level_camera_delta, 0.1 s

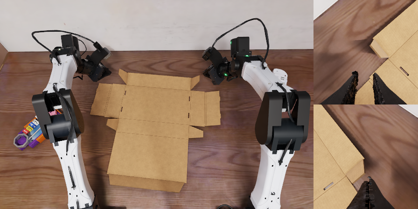R 199 722 560, -49 75 44, 68 1 74, 0. L -220 732 581, 51 76 41, 65 -3 -76, 18. Camera 818, -1 87 50, 100 1 0

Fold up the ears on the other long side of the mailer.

R503504457497498498500 L504497506496494491526
